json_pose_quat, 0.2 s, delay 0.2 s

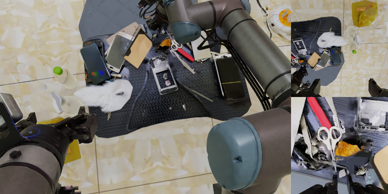R 705 -1 13, 0 0 -100, -28 96 0, 20. L 375 296 425, 47 1 -88, 0 100 1, 88. Camera 329 161 915, 12 -8 -99, -11 -99 6
{"right": {"position": [0.705, -0.001, 0.013], "rotation": [0.001, 0.141, -0.990, 0.002], "gripper": 0.020}, "left": {"position": [0.375, 0.296, 0.425], "rotation": [0.243, -0.001, 0.970, 0.006], "gripper": 0.088}}

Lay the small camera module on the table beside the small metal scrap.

{"right": {"position": [0.700, -0.002, 0.013], "rotation": [0.001, 0.140, -0.990, 0.002]}}
